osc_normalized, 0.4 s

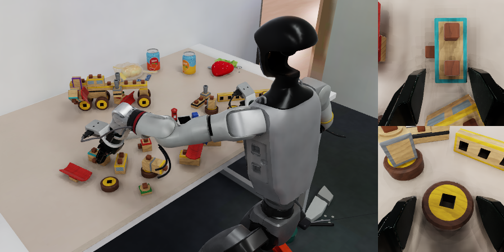R 346 -198 13, 87 4 -50, 4 -100 0, 68. L 385 329 27, 46 19 -87, 39 -92 0, 47. Camera -525 738 754, 65 -54 -54, -64 -77 -1

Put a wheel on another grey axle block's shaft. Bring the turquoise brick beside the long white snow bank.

[-0.001, -0.004, -0.003, -0.013, 0.013, 0.004, 0.09, 0.002, -0.002, -0.001, -0.002, 0.000, 0.007, 0.59]
